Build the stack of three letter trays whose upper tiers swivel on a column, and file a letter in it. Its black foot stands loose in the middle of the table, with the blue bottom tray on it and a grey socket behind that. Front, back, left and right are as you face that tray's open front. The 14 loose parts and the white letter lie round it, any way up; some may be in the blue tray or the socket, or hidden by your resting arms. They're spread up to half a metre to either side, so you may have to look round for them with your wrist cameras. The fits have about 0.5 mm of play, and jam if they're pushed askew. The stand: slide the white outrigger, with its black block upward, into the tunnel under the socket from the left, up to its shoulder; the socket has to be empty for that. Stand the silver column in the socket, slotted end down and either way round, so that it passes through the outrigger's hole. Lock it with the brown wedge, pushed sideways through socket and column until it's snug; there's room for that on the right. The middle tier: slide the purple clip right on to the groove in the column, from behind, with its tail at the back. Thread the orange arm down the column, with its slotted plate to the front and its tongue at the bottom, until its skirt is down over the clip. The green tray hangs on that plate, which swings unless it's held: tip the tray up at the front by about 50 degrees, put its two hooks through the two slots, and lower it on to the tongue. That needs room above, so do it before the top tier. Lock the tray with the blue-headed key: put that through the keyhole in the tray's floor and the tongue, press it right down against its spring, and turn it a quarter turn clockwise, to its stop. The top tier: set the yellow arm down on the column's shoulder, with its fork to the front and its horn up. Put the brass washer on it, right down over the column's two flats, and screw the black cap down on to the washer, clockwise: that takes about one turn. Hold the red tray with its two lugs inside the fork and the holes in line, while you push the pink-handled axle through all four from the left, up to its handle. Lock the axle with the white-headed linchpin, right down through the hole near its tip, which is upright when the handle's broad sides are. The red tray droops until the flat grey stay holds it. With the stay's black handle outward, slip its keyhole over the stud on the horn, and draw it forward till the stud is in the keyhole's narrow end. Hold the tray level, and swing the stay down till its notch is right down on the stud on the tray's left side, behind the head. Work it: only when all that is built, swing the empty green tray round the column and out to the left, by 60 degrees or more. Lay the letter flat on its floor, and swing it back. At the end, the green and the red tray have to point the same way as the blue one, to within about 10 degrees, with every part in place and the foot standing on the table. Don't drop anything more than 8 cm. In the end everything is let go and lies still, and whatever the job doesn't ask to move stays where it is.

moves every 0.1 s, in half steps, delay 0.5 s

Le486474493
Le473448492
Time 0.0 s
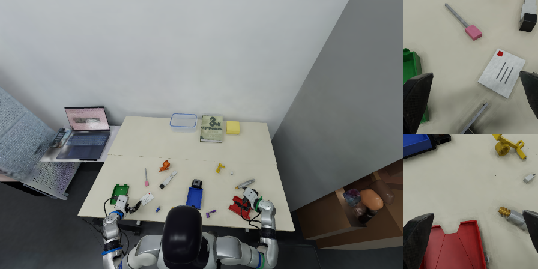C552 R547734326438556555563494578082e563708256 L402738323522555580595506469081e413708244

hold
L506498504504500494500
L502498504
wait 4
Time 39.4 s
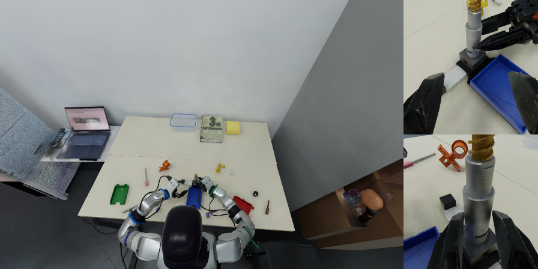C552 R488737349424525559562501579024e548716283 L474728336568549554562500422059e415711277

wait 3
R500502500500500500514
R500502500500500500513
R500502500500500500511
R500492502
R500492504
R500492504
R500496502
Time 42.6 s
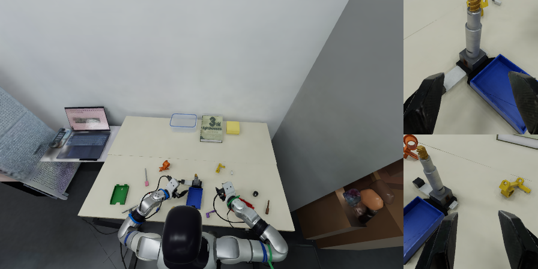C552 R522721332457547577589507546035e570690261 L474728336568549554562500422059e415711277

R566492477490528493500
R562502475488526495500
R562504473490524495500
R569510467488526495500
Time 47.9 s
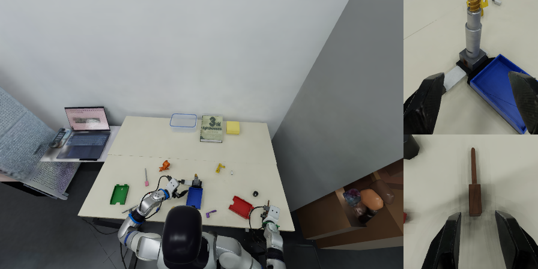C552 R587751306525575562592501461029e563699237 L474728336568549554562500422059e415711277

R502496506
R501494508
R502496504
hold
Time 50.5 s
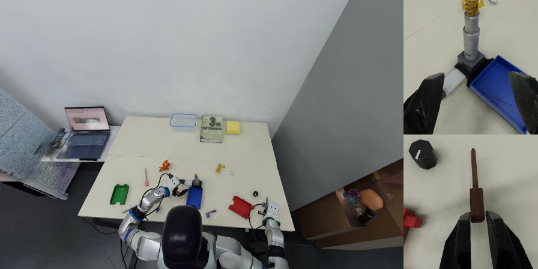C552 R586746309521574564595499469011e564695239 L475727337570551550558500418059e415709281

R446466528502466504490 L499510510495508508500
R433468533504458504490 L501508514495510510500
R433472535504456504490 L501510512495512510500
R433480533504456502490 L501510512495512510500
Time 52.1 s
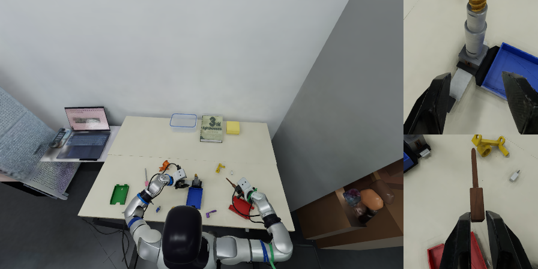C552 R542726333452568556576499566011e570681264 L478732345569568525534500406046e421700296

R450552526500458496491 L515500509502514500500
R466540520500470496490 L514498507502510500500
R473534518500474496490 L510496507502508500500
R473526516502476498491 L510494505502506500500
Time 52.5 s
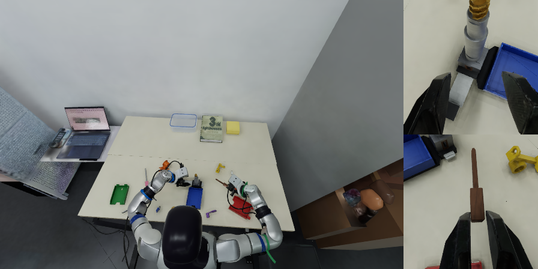C552 R531732337439569540556501583011e567692274 L480732346569571517526499403046e424699300

R467522518504476500491 L510494505502506500500
R477516516504482498490 L510494503
R481508513502486498491 L506494502
R483504513502488500491 L508494503502504498500
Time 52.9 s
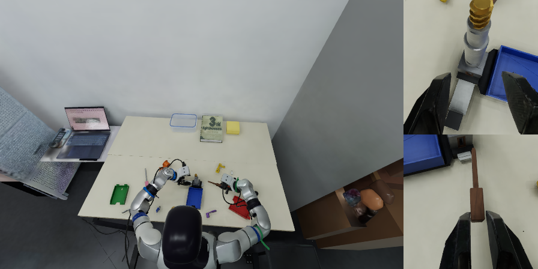C552 R523740341433570526538501592011e561699283 L482733347570571512519498402046e427698302

R483502511502488500491 L508492505
R481502513504488500491 L508492505502504498500
R481502511504488500491 L508492505502504500500
R481502511504488500491 L510494503
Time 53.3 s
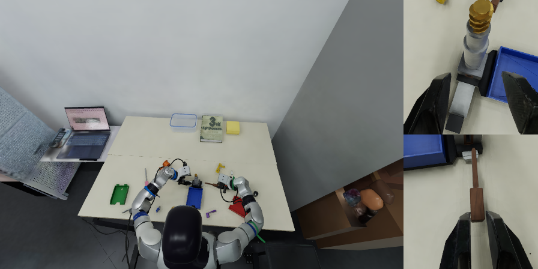C552 R519746343431570518526501597011e556703289 L482733347570571510517498401046e428698303

R481500511504490500491 L510494505502504500500
R485496511504492500491 L506494502
R487492509502494500491 L504494504
R489490507 L504494502
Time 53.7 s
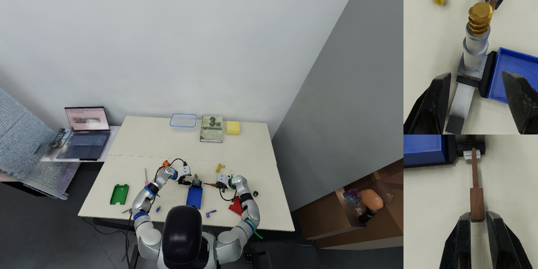C552 R517748344430570514521501598011e552704292 L483733348570570509515498401046e428698303

R490488505 L504494504
R490488505 L504494502
R490488505 L502496502
R492492505
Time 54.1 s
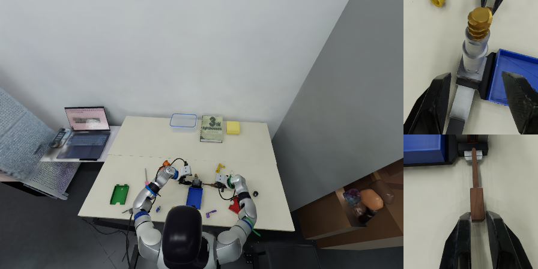C552 R516749344430570512517501598011e550704294 L484733348570571508514498401046e429698303

R494494504
R496496502
hold
hold
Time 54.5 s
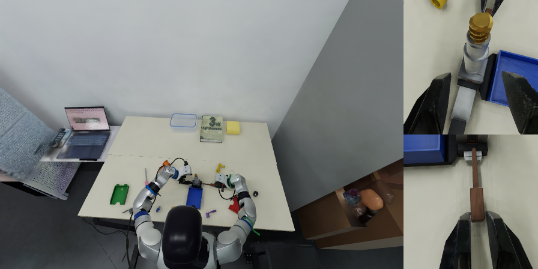C552 R516749345430571511516501599011e549704295 L484732348570570508513499401046e429697304

hold
hold
L510508501502500500494
L518516503502502500494
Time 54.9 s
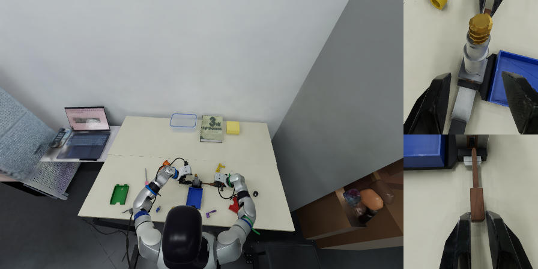C552 R515748345430571511515500599011e549704295 L484732348571570508513499401046e430697304

L522520504
L514522505
L508514503
L508512503
L508512501
L510514501
L510514503
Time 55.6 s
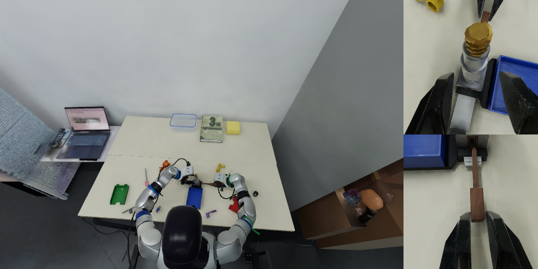C552 R515748345430571511515500599011e549704295 L487734348571570507511499401041e432699304

L508514501
L504508500
L500504500
L498504500
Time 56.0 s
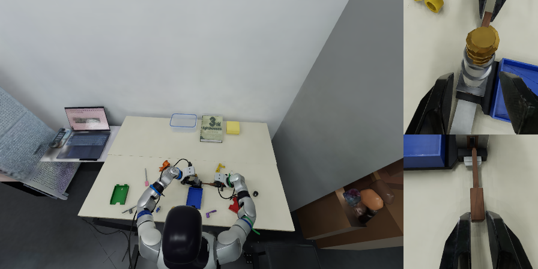C552 R515748345430571511515500599011e549704295 L489736348571570508511499401041e433699305

L498504498
hold
hold
hold
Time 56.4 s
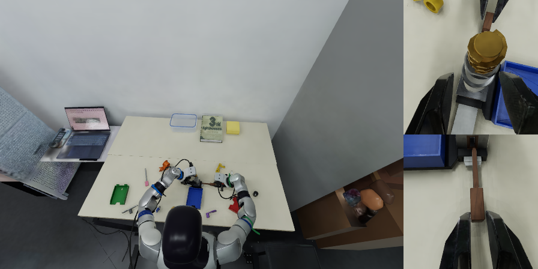C552 R515748345430571511515500599011e549704295 L490737349571570508512499401041e435700305

hold
L498502500500498500460
L500500500500498500460
L500500500500500500474
L498500500498500500477
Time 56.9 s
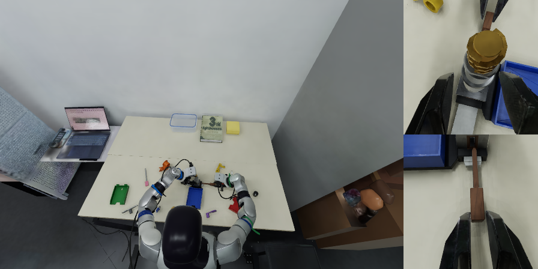C552 R515748345430571511515500599011e549704295 L490737349571570508512499401041e435700305

L498500502500500500477
L500500502500500500477
hold
hold
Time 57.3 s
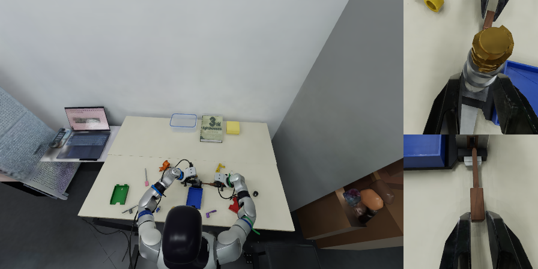C552 R515748345430571511515500599011e549704295 L490738349570570509512500401024e435700305

hold
hold
R494502500
R488504499500498502491
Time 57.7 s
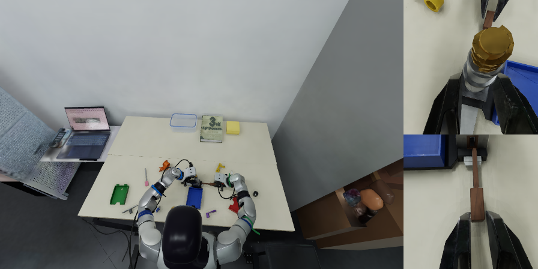C552 R515748345430571511515500599011e549704295 L490738349571570508512500401024e435700305

R486504499
R490504499
hold
hold
hold
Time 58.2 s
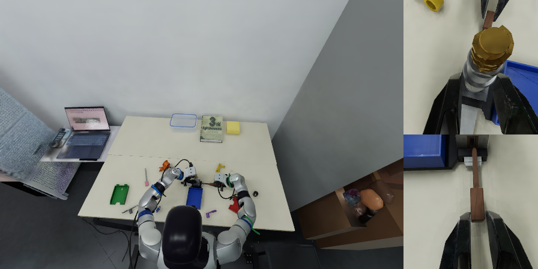C552 R514748345430571511515500599011e549704295 L490738349571570508512500401024e435700305

R498502502
R496502502
R492502501
R488502501
R488500501
R486500501
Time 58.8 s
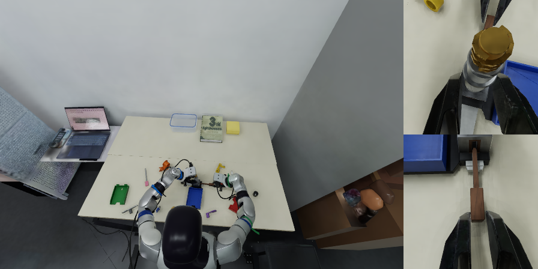C552 R513749345429570510514500599011e548704295 L490738349571570508512499401024e435700305

R484500503
R486500503
R490498501
hold
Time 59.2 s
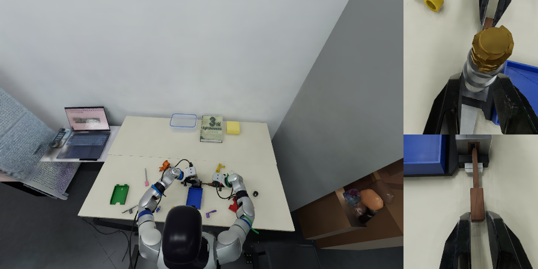C552 R512749345429570510515500599011e548704296 L490738349571570508512500401024e435700305

hold
hold
hold
R490500501
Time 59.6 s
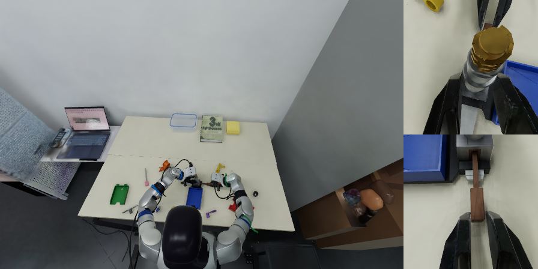C552 R510749346429570510514501599011e547704296 L490738349571570508512500401024e435700305

R480502504
R470502504
R465500505
R468500504
R470500504
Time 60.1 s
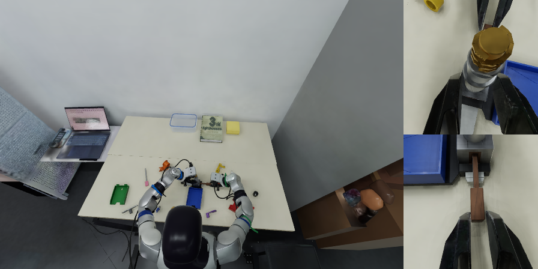C552 R509749346429570510514500599011e547704296 L490738349571570508512500401024e435700305

R476500504
R486500503
R486502503
R486502503
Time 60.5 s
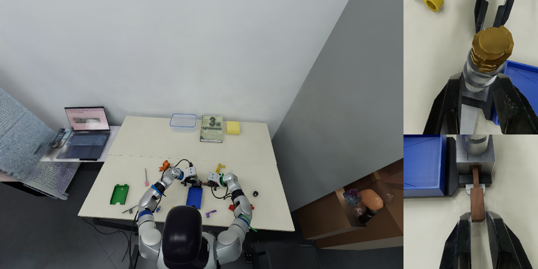C552 R504749346429570510514501599011e545705297 L490738349571570508512500401024e435700305

R482502503
R484502503500500498491
R488502501
R490502501
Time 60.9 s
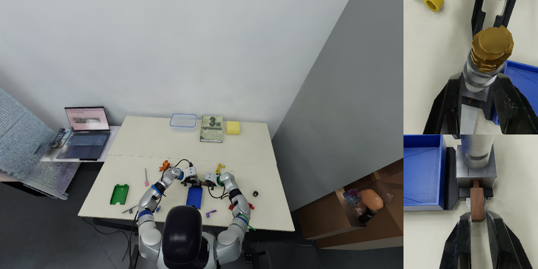C552 R501749347429570510514500599011e543705298 L490738349571570508512500401024e435700305

R492502499
R492502499
R492502499
R492502499
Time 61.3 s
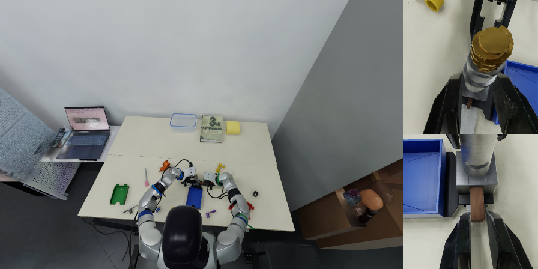C552 R499749347429570510514500599011e543705299 L490738349570570509512500401024e435700305

R492502499
R494502500
R494502500
R494502500
R494502498
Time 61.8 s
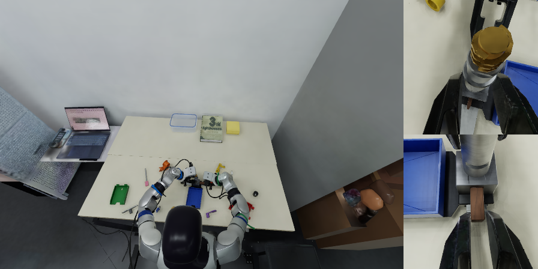C552 R499749347430570510514500599011e542705299 L490738349570571509512500401024e435700305

R494502498
R494502498
R494502498
R494502498
R494502498
R494502498
R494502498500498502514
R494502498500498502513
R496500498500498502510
R506500498
R506500500
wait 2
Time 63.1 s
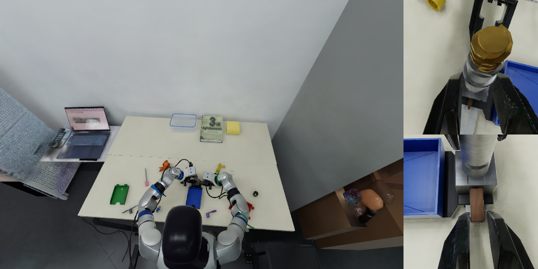C552 R498749347429570510514499599017e542705299 L490738349570571509512500401024e435700305

hold
hold
hold
hold
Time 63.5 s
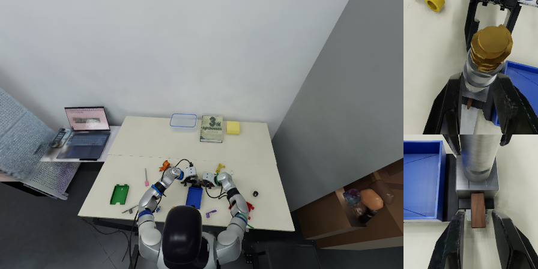C552 R498749347429570510514499599023e542705299 L490738349570571509512500401024e435700305

R514486499
R526474496
R531460492
R523452486498498500500
R517456461499492490500
R515464437498484480500
R504478442499484484500
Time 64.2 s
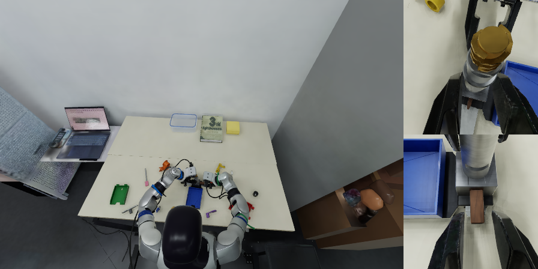C552 R500748347430571511514499599023e543704298 L490738349570571509512501401024e435700305

R507490436497484482511
R511496429498482478511
R512498443500486480507
R511500439500484478500
